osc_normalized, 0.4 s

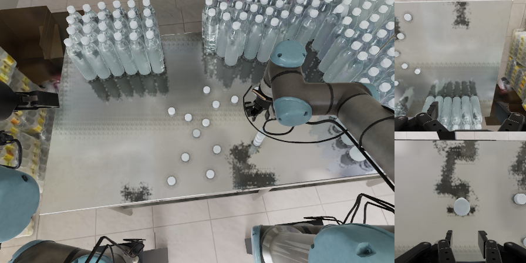R 427 -222 128, 0 0 -100, 0 100 0, 43. L 373 363 413, 47 0 -88, 1 100 0, 87. Camera 55 27 866, 42 -3 -91, -11 -99 -2

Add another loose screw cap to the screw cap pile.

[0.491, 0.161, -0.335, 0.000, 0.000, 0.000, 0.03, 0.000, 0.000, 0.000, 0.000, 0.000, 0.000, -0.99]
